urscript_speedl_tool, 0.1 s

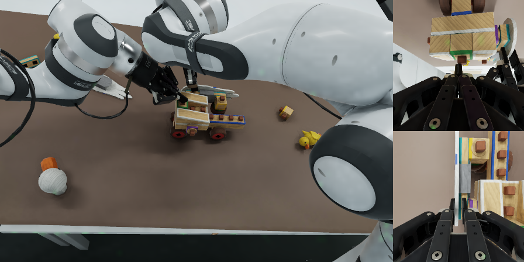R 91 591 532, 30 95 -2, 6 -4 -100, 13. L 53 551 445, 80 59 -9, 10 1 99, 0. Camera 714, 14 84 53, 99 -16 0

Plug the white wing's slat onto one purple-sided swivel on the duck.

speedl(in_tool([-0.003, -0.004, -0.002, 0.00, 0.00, 0.00]), a=5) # right
rq_move(218) # right
speedl(in_tool([0.000, 0.000, 0.000, 0.00, 0.00, 0.00]), a=5) # left
rq_move(255) # left
